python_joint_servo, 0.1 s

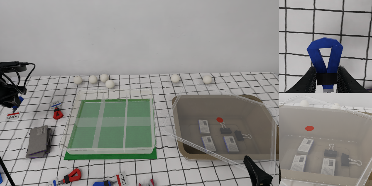R joints 5 0 3 4 19 -6, 177 -274 145, 94 10 -33, 12 -99 3, 100. L joints 25 112 -84 -6 53 19, 398 463 101, 21 6 -98, 14 -99 -4, 21. Camera 13 18 546, 69 2 -73, 0 -100 -3
right.servo_j([0.082, -0.005, 0.058, 0.075, 0.340, -0.108])
right.gripper.move(0.100)
left.servo_j([0.428, 1.954, -1.458, -0.101, 0.933, 0.338])
left.gripper.move(0.021)

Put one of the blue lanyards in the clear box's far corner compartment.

left.servo_j([0.330, 1.911, -1.432, -0.071, 0.940, 0.264])
left.gripper.move(0.014)
